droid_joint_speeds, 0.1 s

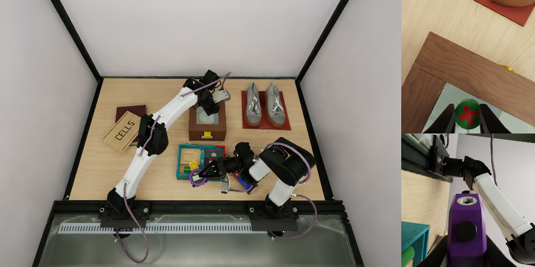R joints 38 99 13 76 -70 -105, 113 -14 131, -32 94 -7, -13 3 99, 24. L joints -37 146 144 -63 11 24, 446 -77 116, 22 -40 -89, -90 -44 -2, 23. Camera -179 -1 961, 50 -1 -86, 0 -100 1

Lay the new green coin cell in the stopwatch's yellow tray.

[0.00, 0.00, 0.00, 0.00, 0.00, 0.00, 1.00, 0.00, -0.67, -0.74, -0.04, 0.06, 0.16, 1.00]
